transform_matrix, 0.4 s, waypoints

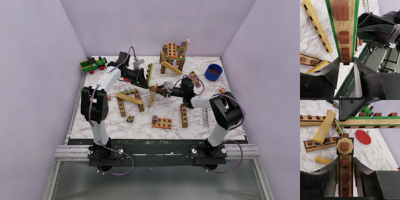R 356 -8 137, 27 95 -15, 89 -19 40, 31. L 359 72 181, 8 -83 -56, -44 -53 72, 31. Camera -161 69 939, 48 -3 -87, -1 -100 2
right matrix: -0.355 0.894 0.274 0.356 0.244 -0.194 0.950 -0.008 0.902 0.404 -0.149 0.137; gripper: 0.031
left matrix: 0.894 -0.442 0.076 0.359 -0.192 -0.529 -0.826 0.072 0.406 0.724 -0.558 0.181; gripper: 0.031

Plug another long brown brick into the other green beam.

right matrix: -0.367 0.886 0.283 0.359 0.239 -0.204 0.949 -0.007 0.899 0.416 -0.137 0.145; gripper: 0.000
left matrix: 0.891 -0.448 0.077 0.359 -0.194 -0.528 -0.827 0.072 0.411 0.721 -0.557 0.183; gripper: 0.000
